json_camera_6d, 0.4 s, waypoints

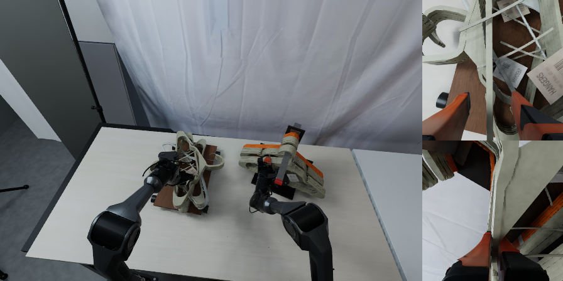R 254 89 988, 31 -67 68, 42 74 53, 6. L -152 170 937, -3 34 94, 100 -4 5, 50. Camera 946, 2 -66 -75
{"right": {"position": [0.254, 0.089, 0.988], "rotation": [0.852, -0.122, -0.510, 0.422, 0.736, 0.530], "gripper": 0.006}, "left": {"position": [-0.152, 0.170, 0.937], "rotation": [-0.055, -0.939, 0.340, 0.998, -0.041, 0.048], "gripper": 0.050}}

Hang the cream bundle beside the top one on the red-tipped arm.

{"right": {"position": [0.260, 0.073, 0.994], "rotation": [0.859, -0.103, -0.501, 0.407, 0.731, 0.548], "gripper": 0.000}, "left": {"position": [-0.152, 0.172, 0.939], "rotation": [-0.055, -0.938, 0.341, 0.998, -0.042, 0.045], "gripper": 0.050}}
